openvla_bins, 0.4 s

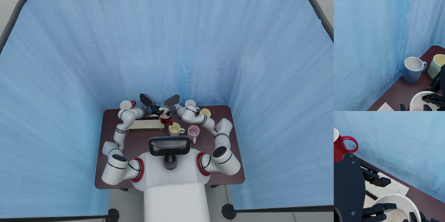R 18 2 1324, -31 -2 95, 82 -51 26, 6. L -43 -11 1294, 51 -11 85, 70 63 -34, 33. Camera 1387, -1 -46 -89

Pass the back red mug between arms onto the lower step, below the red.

128 128 128 128 128 128 0 131 133 149 128 128 128 113
